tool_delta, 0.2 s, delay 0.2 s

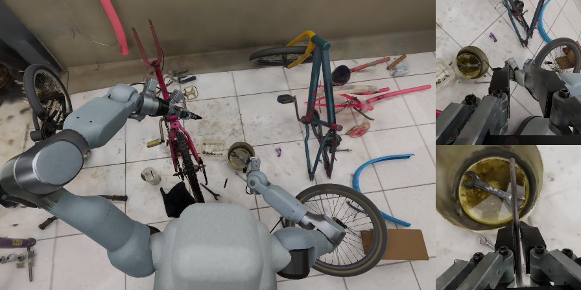R 187 1332 346, 1 89 46, 100 4 -9, 7. L -78 842 426, 76 64 10, 57 -58 -58, 22. Camera 1463, 0 94 34, 100 0 0

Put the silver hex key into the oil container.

R531460535490491518493 L500500500500500500501
